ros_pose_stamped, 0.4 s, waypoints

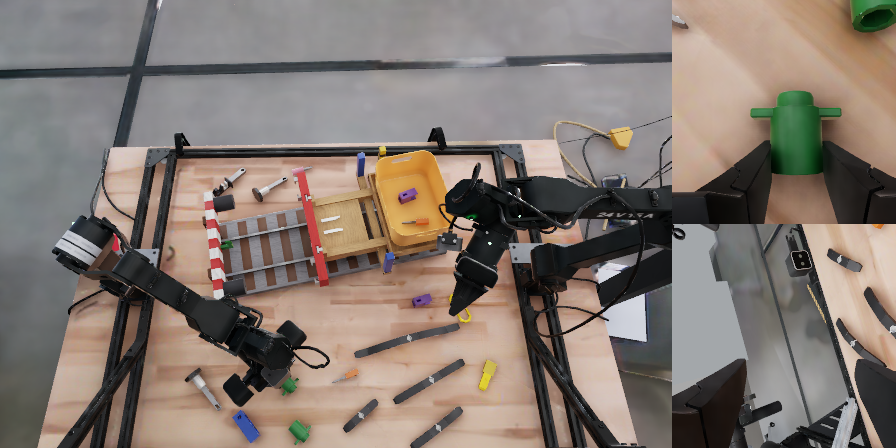R -115 -208 255, -74 44 -50, 42 -27 -87, 57. L -203 118 17, -34 -36 -87, -72 69 0, 25. Camera -315 -10 1017, 43 1 -90, -1 -100 -1
right_pose: {position: {x: -0.1152, y: -0.2079, z: 0.2546}, orientation: {x: -0.756, y: -0.423, z: 0.250, w: 0.432}}
right_gripper: {position: 0.0572}
left_pose: {position: {x: -0.2026, y: 0.1176, z: 0.0167}, orientation: {x: 0.379, y: -0.889, z: 0.101, w: 0.236}}
left_gripper: {position: 0.0253}

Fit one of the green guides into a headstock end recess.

right_pose: {position: {x: -0.1153, y: -0.2077, z: 0.2547}, orientation: {x: -0.756, y: -0.423, z: 0.250, w: 0.433}}
right_gripper: {position: 0.0583}
left_pose: {position: {x: -0.2024, y: 0.1184, z: 0.0555}, orientation: {x: 0.379, y: -0.889, z: 0.101, w: 0.236}}
left_gripper: {position: 0.0000}
